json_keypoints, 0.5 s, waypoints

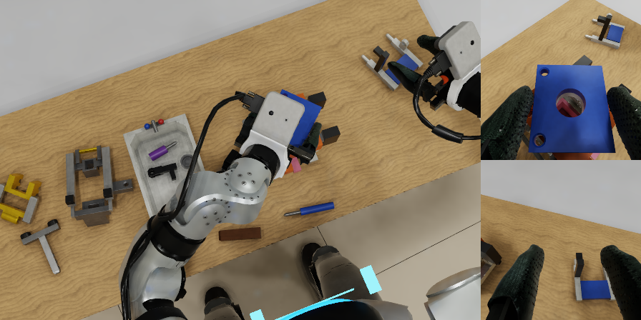R 325 -277 186, 85 29 -44, 32 -95 -1, 48. L 309 -91 160, 53 -62 -58, -76 -65 0, 62. Camera 85 78 951, 24 -10 -97, -38 -92 0
{"right": {"points": [223.2, -312.4, 238.4, 314.6, -245.1, 186.7, 336.2, -309.9, 185.6]}, "left": {"points": [244.9, -16.7, 229.7, 277.5, -117.7, 160.4, 339.5, -64.5, 160.2]}}

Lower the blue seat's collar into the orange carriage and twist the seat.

{"right": {"points": [222.8, -311.8, 238.0, 313.9, -244.2, 185.9, 335.8, -309.1, 185.0]}, "left": {"points": [247.0, -15.4, 226.6, 294.3, -102.9, 156.4, 325.7, -76.4, 156.5]}}
